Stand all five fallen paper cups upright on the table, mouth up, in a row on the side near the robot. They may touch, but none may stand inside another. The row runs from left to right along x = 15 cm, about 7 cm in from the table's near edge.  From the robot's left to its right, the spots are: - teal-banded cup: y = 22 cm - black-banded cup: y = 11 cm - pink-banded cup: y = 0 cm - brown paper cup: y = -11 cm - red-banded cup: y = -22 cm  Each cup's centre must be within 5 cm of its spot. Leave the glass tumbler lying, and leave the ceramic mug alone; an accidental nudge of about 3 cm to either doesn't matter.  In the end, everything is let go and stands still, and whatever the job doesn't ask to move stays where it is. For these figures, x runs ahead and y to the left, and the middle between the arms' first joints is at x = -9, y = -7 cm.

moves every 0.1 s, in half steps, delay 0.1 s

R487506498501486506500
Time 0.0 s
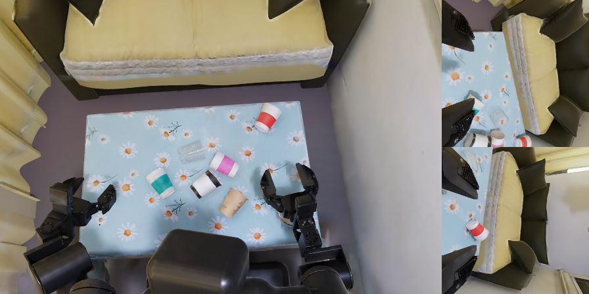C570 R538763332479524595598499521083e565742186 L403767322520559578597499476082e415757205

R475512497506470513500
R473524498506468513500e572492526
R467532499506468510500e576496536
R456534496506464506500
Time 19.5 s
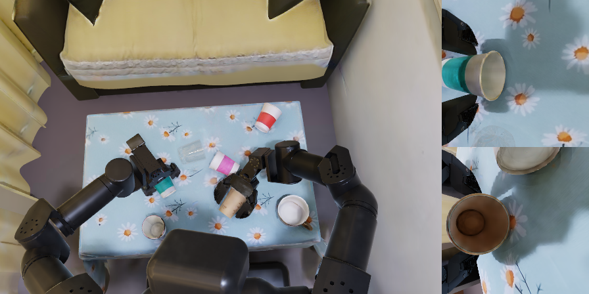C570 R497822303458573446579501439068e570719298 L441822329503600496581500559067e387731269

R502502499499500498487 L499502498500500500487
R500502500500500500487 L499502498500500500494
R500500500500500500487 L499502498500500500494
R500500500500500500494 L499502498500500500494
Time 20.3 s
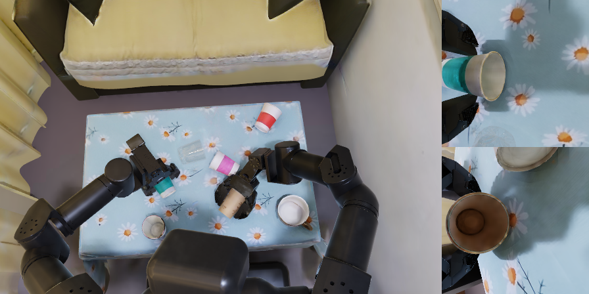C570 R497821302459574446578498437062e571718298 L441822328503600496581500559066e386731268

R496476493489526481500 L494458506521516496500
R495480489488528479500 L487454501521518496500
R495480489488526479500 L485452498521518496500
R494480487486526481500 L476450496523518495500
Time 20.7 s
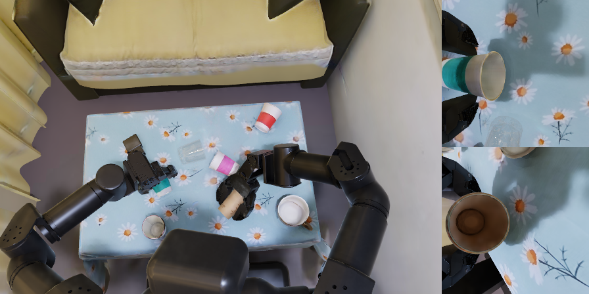C570 R497817301459575448561480423062e576711299 L439813329506599511588490547066e377726262

R494482487486528481500 L476450491523518495500
R496484486488528479500 L472458489521518496500
R494484487488526479500 L476462487521520496500
R493484488488526479500 L474468483521518496500
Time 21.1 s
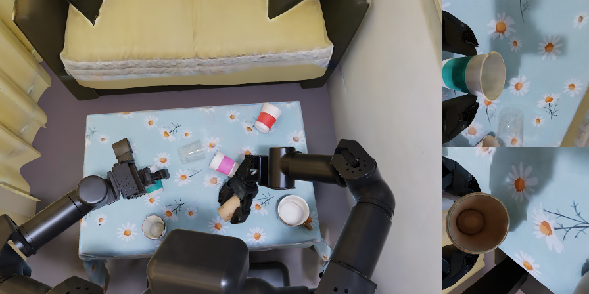C570 R497815298460576449541465416062e577708300 L435805327511596524592481534066e369719254

R491486489488528479500 L475472482521518496500
R487486487488528479500 L473476479521518496500
R489488486488526479500 L472478477521518496500
R487492487488526479500 L473480474521518499500
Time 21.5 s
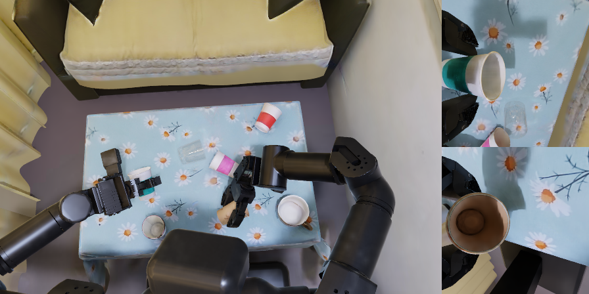C570 R496813295462577449512450414062e576706301 L429798324520590539595473516066e361708243

R488494488488528479500 L473482472521518499500
R490496487488528479500 L476486468521518496500
R491500489488528479500 L474490464520518498500
R489502490488528479500e489520497 L476494461520518498500
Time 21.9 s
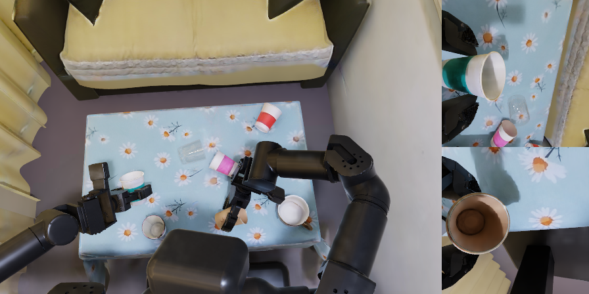C570 R494813292464578449489443419062e573706302 L425795320526583549595470500066e358699234

R490504492488528479500e489524497 L479494461519516496500
R491502494487530482500 L479500457517516497500
R493502500487530482500 L479502457520518498500
R497504502488530479500 L482506455520518498500
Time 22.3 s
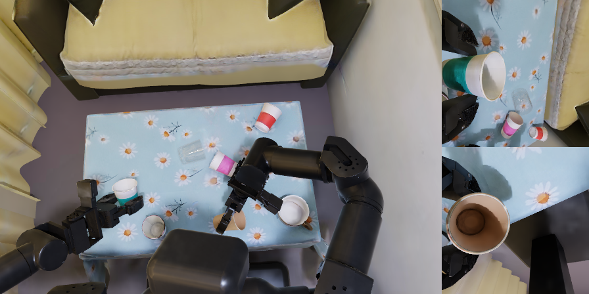C570 R493814289465579449463439430062e570710302 L421793313536574557593468483066e357689226

R495504503488528479500 L481510453520516498500
R497504502488528479500 L485512455519516496500
R495504503487530478500 L485518453517518497500
R497504502487530478500 L489520455520518498500
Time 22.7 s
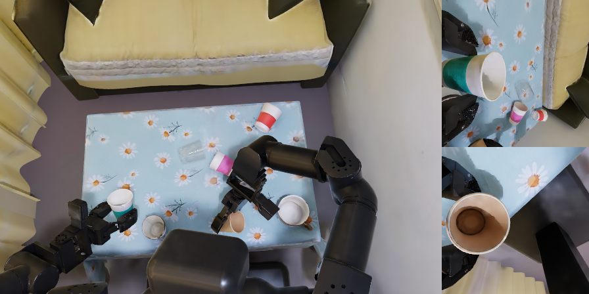C570 R493814289467579448440440447062e567713302 L418794305546563563589470465066e357686223

R499508503488528479500 L493524458520516498500
R504510502488528479500 L498530459519518496500
R501508502488530477500 L499532463519518496500
R501508502488530477500 L501536467519518496500
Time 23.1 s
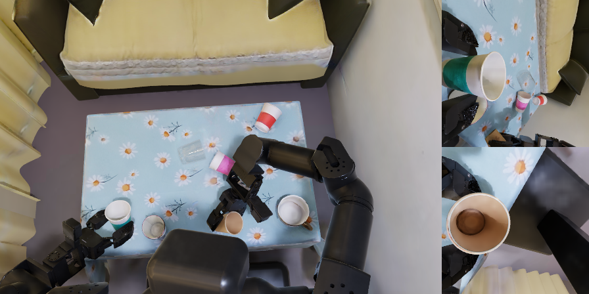C570 R492815288469579447422447467062e566715302 L416798298555552565583475450066e357693224

R501510502487528478500 L504538472520518495500
R502510503487530478500 L502534480521518496500
R502508503489530478500 L503528486520518498500
R504508502489528478500 L504520491521518496500
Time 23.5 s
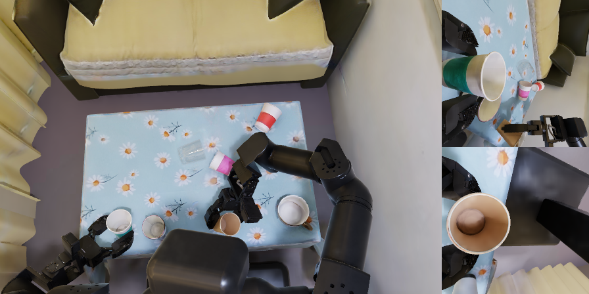C570 R492816288470578446409459491062e566715302 L417804293566540564574481436066e359706226

R500506500487528478500 L503516493521518496500
R500506500487528478500 L503516493521518496500
R501506502489528478500e515508491 L502514496521518496500
R501506502489528478500e518508491 L502514499520516495500
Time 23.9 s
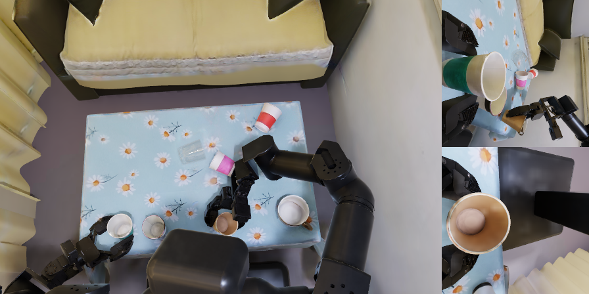C570 R492818288471578444404475514062e567715301 L417807291575528560564491424066e364719228

R496502498486530481500 L501514502521514496500
R495502499486530481500 L501516502515510498500
R500506500487530478500 L501516502511508498500e533546489
R500510496490520483500 L499514503506502499500e524532485
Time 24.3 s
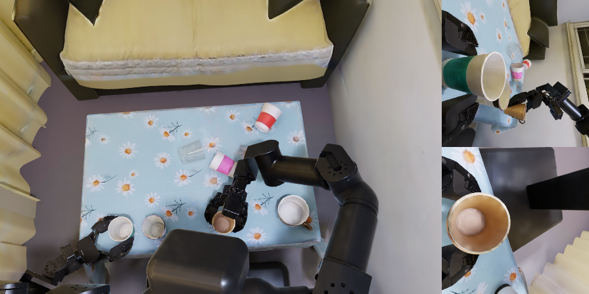C570 R492819288471577443407492537062e570716300 L418809291582519554555499417066e371731229

R501510497495510491500 L497512507
R499508498497506495500 L498508501
R501510502 L501504502
R498510501 L499506503
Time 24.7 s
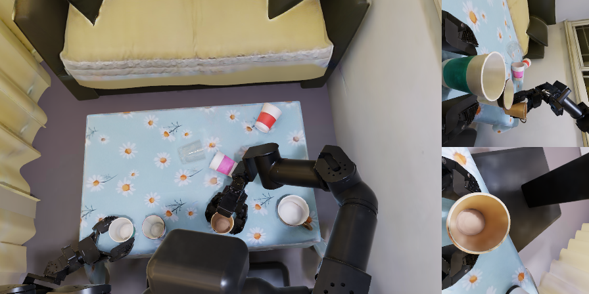C570 R492821288472577442410500544062e570717299 L418812291582518554555500417066e374736228

R498512501 L499506503
R498512501 L502506503
R498506501 L502502503
hold
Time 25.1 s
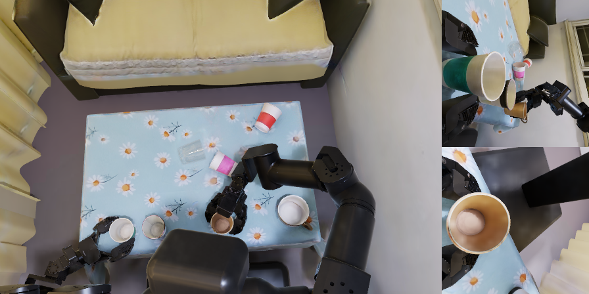C570 R492822288472576442410500544062e569718299 L418813291582518554555500417066e376737228

hold
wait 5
L500502500
L500506500
R499500503500502500521 L497504499498500501518
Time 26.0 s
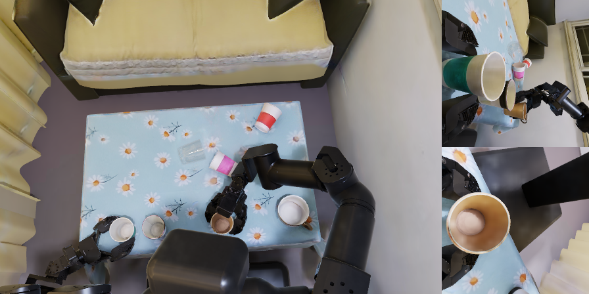C570 R492822288472576442410500544062e569718299 L418813291582517555555500417066e376738228

R500498504500502500521 L493502497498500501518
R501494506501500502517 L491500494498502501515
R502490508501500502509 L491498494500500500508
R505484511 L486492492
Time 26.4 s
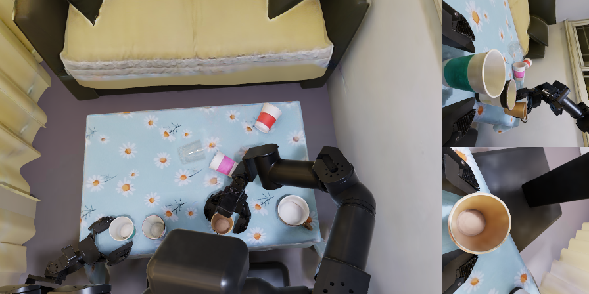C570 R493822288472576442410500544082e569718299 L417813290582517555555500417083e376737227

R505480511 L481488488
R508466525497504499500 L469474484e478474476
R514456538497510499500 L461462479501502502500e469460472
R515460545497518499500 L471446492501506506500
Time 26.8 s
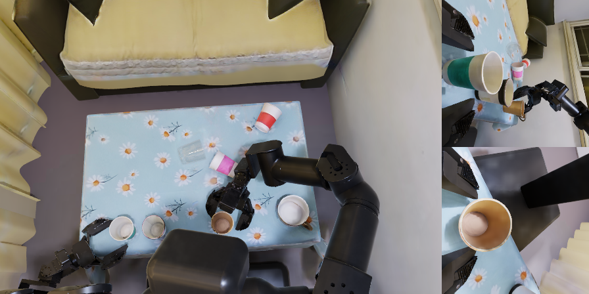C570 R495818291471576441411502546083e571716299 L413809288582517554555500416083e373734225

R516466537495524499500 L491434505502510511500
R510474529495522499500 L499440510501510509500
R514472534495526499500 L516450518501512509500
R516468542492532498500 L533456527500514512500
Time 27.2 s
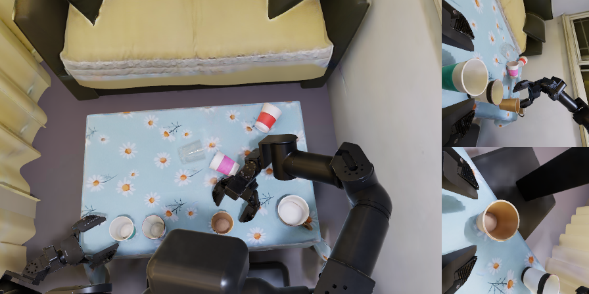C570 R498812298463574444420505560083e578712298 L411798289584522549550504413083e364719225

R521468550492536498500 L536456537503514512500
R520470549492536498500e542492477 L538458540505514511500
R521472550492536498500e539494476 L543464540503514512500
R519472547492536498500 L541466541503514512500
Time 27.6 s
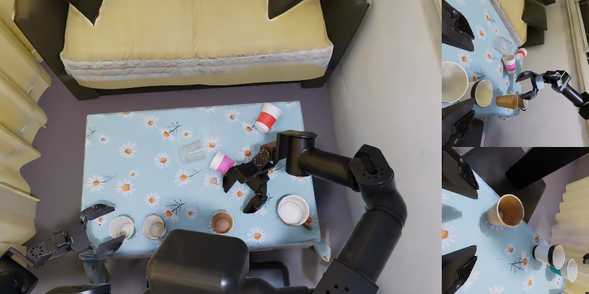C570 R503806308449571451441512580083e586709294 L421790296587530540539508408083e359708228

R520476549492534498500 L544470541505514511500
R522476552492534498500 L545472540505514511500
R524478555492536498500 L545474540505514511500
R525478557492536498500 L545476543505512511500
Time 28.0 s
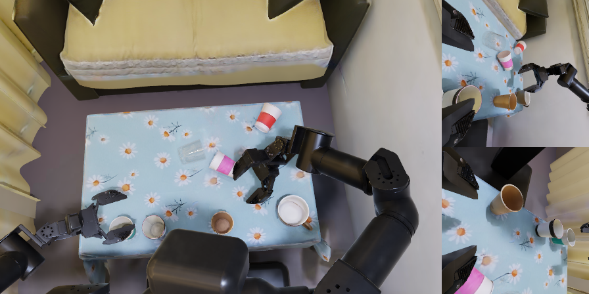C570 R507803316441569459460519590083e591707291 L429786302588536533530512405083e358704230

R524480555492536498500 L548480541503512512500
R525482557493536497500 L553480541503514512500
R525484557493536497500 L551480542505514511500
R524484558492536498500 L549482543505514511500
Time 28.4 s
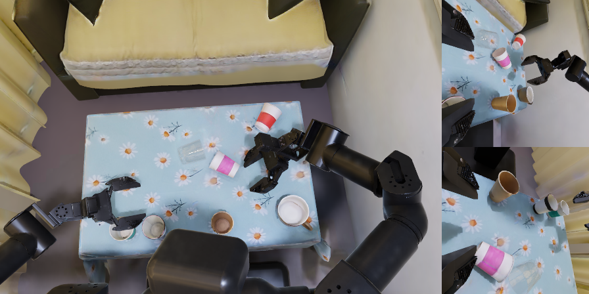C570 R512800327433568471485526595083e595705288 L439783310587543525520516403083e359704233

R526486559492536498500 L551486542503514510500
R529486560493536497500e512502488 L552486543503512510500e516542526
R528488558493534497500e510504489 L552490543503512510500e519546528
R525488557492536498500 L553490541503512510500
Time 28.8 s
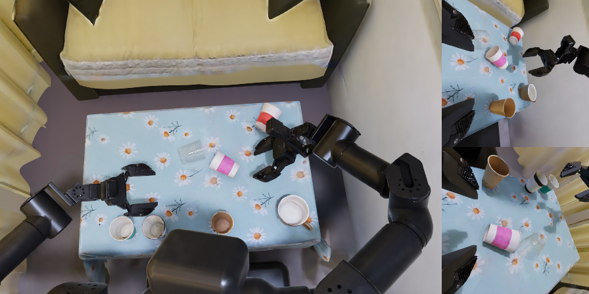C570 R518798339428569487514533593083e597704286 L450781318585550516508518402083e362712240

R525490557491536496500 L553494541503512510500
R528492558491536496500 L554492542503512510500
R527492561492536498500 L551498542503512510500
R527492561492536498500 L553500541503512510500
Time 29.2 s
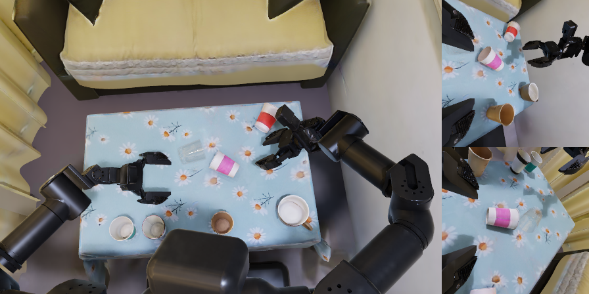C570 R523798349428570499536538585083e598704286 L460781325582556510499520402083e367719247

R526494559492536498500 L552506539502512511500
R525494557492534498500 L553506538502512511500
R525496557492534498500 L552510539502512511500
R526498559493536497500 L552512536502512511500
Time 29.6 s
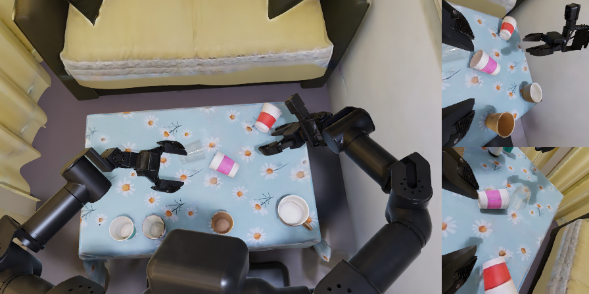C570 R528797360431572512557543570083e596704287 L470782332579562504489521403083e375725258

R528500558492536498500 L550518535502512511500e557528552
R527500556492536498500e485516509 L551520534502512511500e561526550
R529502560491536496500e481518511 L550524535502510511500
R525500560490536499500 L547528532502510511500
